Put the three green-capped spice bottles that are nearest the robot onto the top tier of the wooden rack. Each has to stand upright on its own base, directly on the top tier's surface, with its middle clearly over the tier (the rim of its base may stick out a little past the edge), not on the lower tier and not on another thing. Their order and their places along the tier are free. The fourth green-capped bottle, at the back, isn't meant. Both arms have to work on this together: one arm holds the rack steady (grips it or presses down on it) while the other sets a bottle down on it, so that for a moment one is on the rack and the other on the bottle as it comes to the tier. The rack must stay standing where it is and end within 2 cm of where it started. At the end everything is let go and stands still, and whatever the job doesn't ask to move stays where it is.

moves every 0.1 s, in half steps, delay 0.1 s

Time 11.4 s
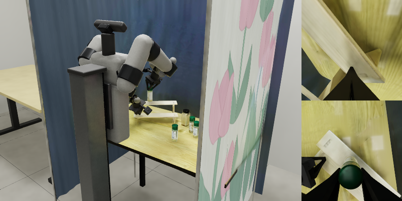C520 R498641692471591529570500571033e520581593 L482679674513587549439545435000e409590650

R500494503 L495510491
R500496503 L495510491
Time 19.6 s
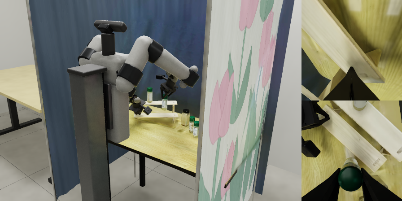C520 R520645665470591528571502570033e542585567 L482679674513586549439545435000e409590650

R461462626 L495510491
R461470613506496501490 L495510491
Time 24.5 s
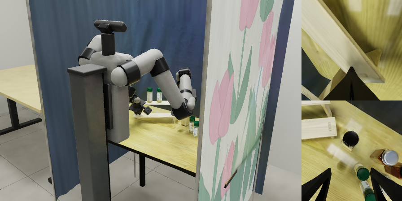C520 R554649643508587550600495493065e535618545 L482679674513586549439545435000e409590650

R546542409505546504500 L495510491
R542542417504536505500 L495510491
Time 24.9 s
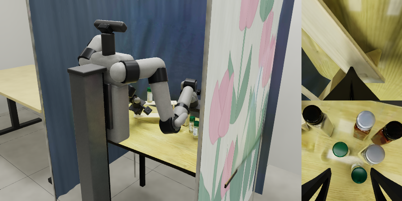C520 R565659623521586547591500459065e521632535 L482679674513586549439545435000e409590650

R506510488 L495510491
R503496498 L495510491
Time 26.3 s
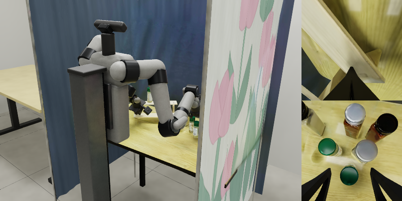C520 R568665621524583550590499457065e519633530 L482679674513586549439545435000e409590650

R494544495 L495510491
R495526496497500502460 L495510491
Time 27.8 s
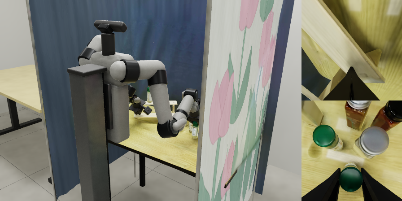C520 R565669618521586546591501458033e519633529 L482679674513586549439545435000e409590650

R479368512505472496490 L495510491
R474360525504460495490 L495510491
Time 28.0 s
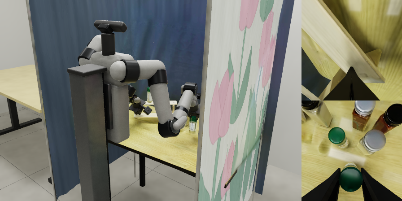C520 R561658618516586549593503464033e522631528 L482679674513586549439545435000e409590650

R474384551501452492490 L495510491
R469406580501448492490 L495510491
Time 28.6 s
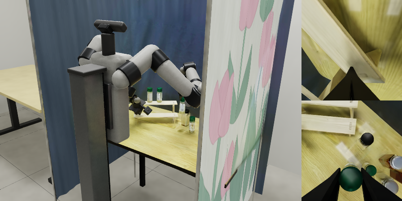C520 R547640641487586550598503521033e548596537 L482679674513586549439545435000e409590650

R463468638506442495490 L495510491
R446472643506442498490 L495510491
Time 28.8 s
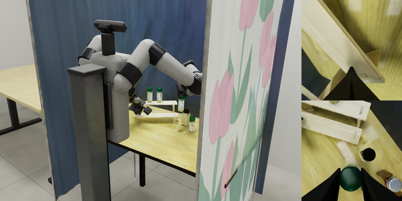C520 R545639652478586547592502540033e549587547 L482679674513586549439545435000e409590650

R441476642504448499490 L495510491
R438480642503452498490 L495510491
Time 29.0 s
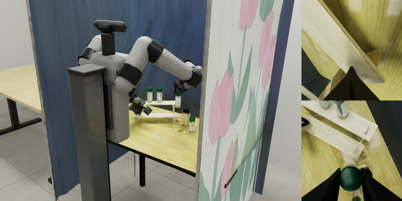C520 R541639666469585542583502556033e546583560 L482679674513586549439545435000e409590650

R440486628503470498490 L495510491
R439490613503486500490 L495510491
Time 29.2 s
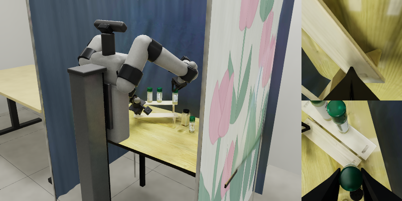C520 R537639678465586538574501567033e540581573 L482679674513586549439545435000e409590650

R454502581504494502490 L495510491
R469506557 L495510491
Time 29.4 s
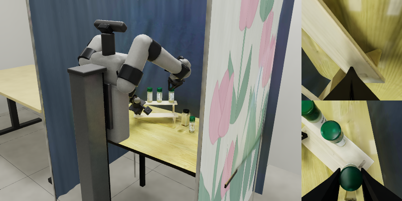C520 R531640688463586536571501570033e533580583 L482679674513586549439545435000e409590650

R484504528 L495510491
R495500509 L495510491
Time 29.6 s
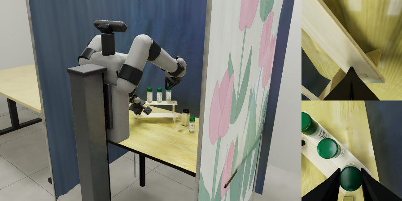C520 R528640693463585537570500571033e528580588 L482679674513586549439545435000e409590650

R500494503 L495510491
R502494503 L495510491
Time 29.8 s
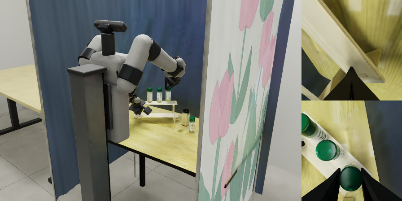C520 R528640693463585537570500571033e527580589 L482679674513586549439545435000e409590650

R500494503 L495510491
R500494503 L495510491
R500496503 L495510491
R503496500 L495510491
R501496502 L495510491
L495508491
L495510491
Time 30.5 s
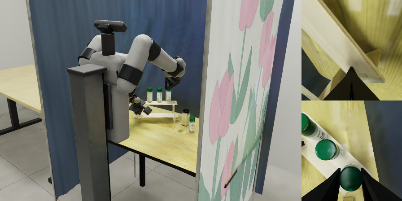C520 R528640693463585537570500571033e528580589 L482679674513586549439545435000e409590650

L495510491
L495510491
R498508501 L495510491
R495514504 L495510491
R500516503 L495510491
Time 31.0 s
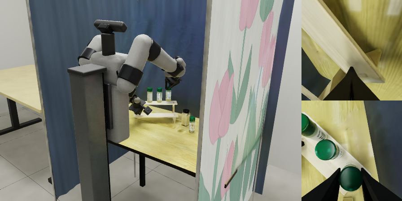C520 R528640693463585537571500571033e527580589 L482679674513586549439545435000e409590650

R498514501 L495510491
R497512502 L495510491
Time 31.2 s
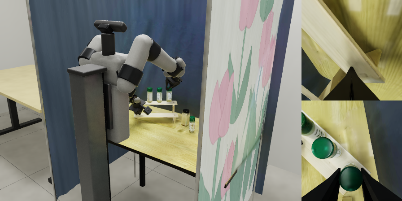C520 R529641693463585537571500571033e527580589 L482679674513586549439545435000e409590650

R498512501 L495510491
R500512503 L495510491
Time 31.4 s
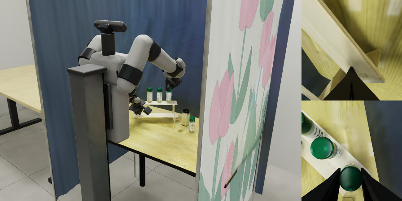C520 R529642693463585537571499571033e527580589 L482679674513586549439545435000e409590650

R498512501 L495510491
R499512498 L495510491
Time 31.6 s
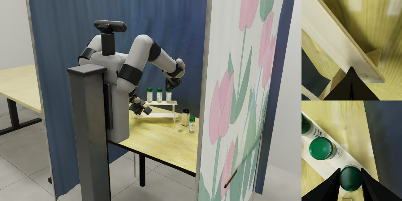C520 R529643694463585538571499571033e527580590 L482679674513586549439545435000e409590650

R499512498 L495510491
R499510498 L495510491
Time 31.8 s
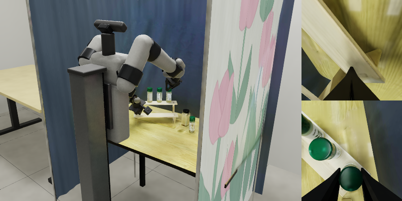C520 R529643694463585538571499571033e526580590 L482679674513586549439545435000e409590650

R499510498 L495510491
R500512497 L495510491
R500510497 L495510491
R500510497 L495510491
R500510497 L495510491
R500510497498500501528 L495510491
R500508497498500501528 L495510491
R499506496497500500525 L495510491
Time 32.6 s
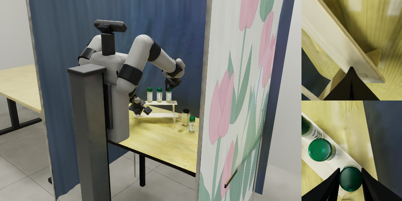C520 R529643694463585538571499571044e526581590 L482679674513586549439545435000e409590650

R500492500499500498507 L495510491
R503474500 L495496491
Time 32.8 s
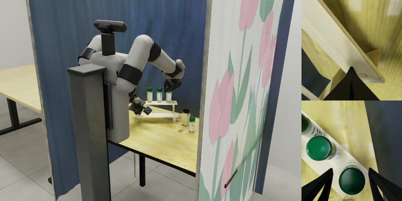C520 R529645694463585538571500571059e526581590 L482679674513586549439545435000e409590650

R503462498 L496482488
R507442492 L502462486497500502521
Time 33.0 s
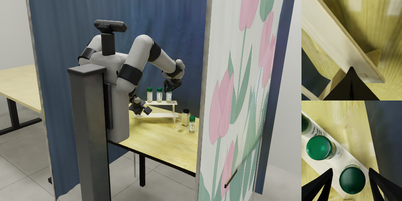C520 R528644693463585537571501570060e527581590 L482678673513587548439545435000e409590650

R521432481 L509444485497498502521
R540444464502500499526 L521444481498498501540
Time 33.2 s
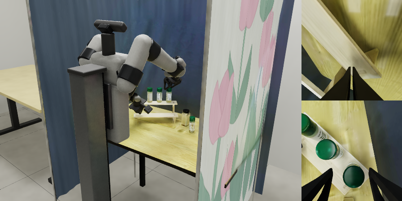C520 R529638693462585537571500571060e529579588 L483674671513587548438545435010e409588650

R552460452500500500526 L528452471498498501540
R548482455499500498519 L527472466496500501540
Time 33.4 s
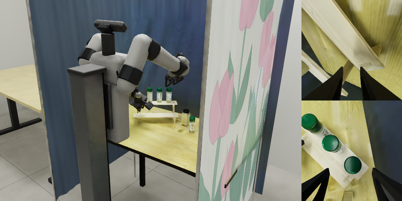C520 R532633689462584538570500571077e533578584 L484669671512586549439545435038e410585651

R537492463499500498507 L531482465494502499522
R512492483 L511494481497498502509
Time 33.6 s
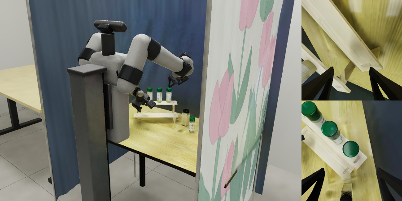C520 R539633684463585538571500570088e536577579 L488666668513587548439545435063e413585652

R498492494 L500500487
R488492501 L495502494
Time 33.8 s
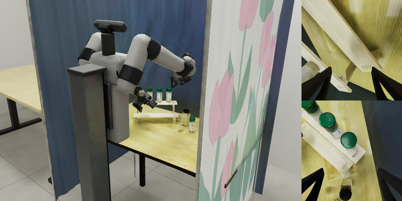C520 R541633683464585538572499569089e538577578 L489665666513587548439545435068e414585652

R491492502 L495504496
R493494501 L495504496
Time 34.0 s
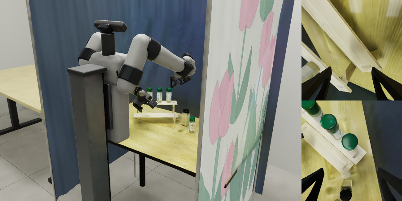C520 R540632683464585538572499570089e538577578 L490665666513587548439545435068e414585652

R494494499 L494504495
R494496499 L498500497
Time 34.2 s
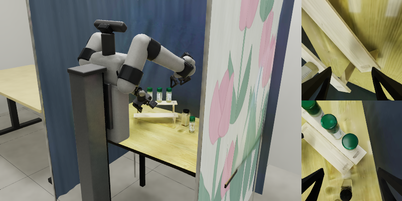C520 R540632683463585538572500570089e538577578 L489665666512587548439544435068e414585652

R494494502
R497496502
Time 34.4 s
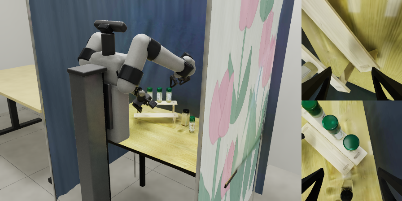C520 R540632683463585538571500570089e538577578 L489665666512587547439544434068e414585652

hold
hold
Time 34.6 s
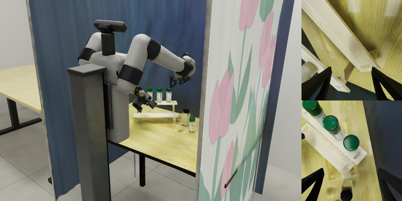C520 R540632683463585538571500570089e538577578 L489665666512587547439544434068e415585652

hold
hold
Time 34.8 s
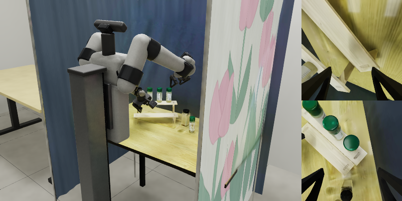C520 R540632683463585538571500570089e538577578 L489665666512587547439544434068e415585652

hold
hold
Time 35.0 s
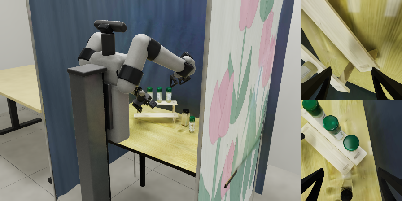C520 R540632683463585538571500570089e538577578 L489665666511587547439544434068e415585652

hold
hold
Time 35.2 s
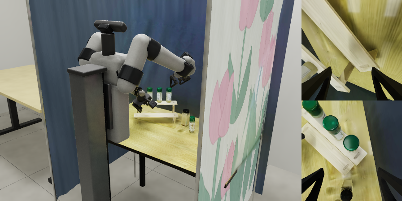C520 R540632683463585538571500570089e538577578 L489665666512587547439544434068e415585652

hold
hold
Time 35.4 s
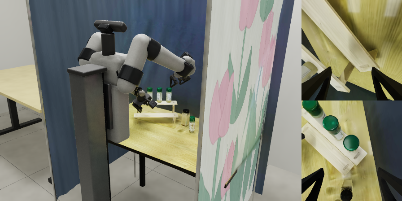C520 R540632683463585538571500570089e538577578 L489665666512587547439544434068e415585652

hold
hold
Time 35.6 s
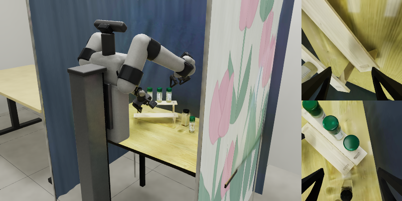C520 R540632683463585538571500570089e538577578 L489665666512587547439544434068e415585652

done
